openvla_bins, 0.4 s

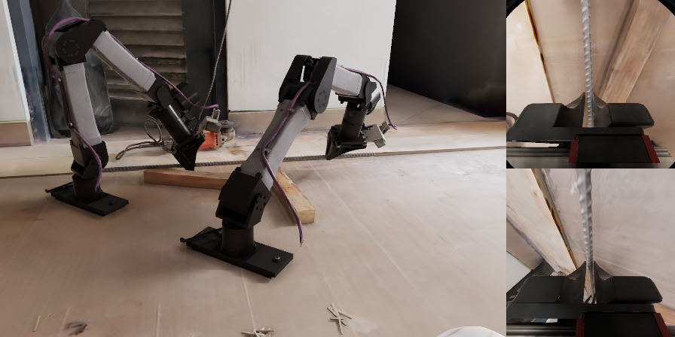R 235 -41 1255, -6 67 74, 10 74 -66, 14. L -178 0 1214, 53 78 34, 11 34 -93, 16. Camera 464, 0 -93 -36

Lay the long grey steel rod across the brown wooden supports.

128 128 128 126 128 128 0 128 128 128 128 128 128 0
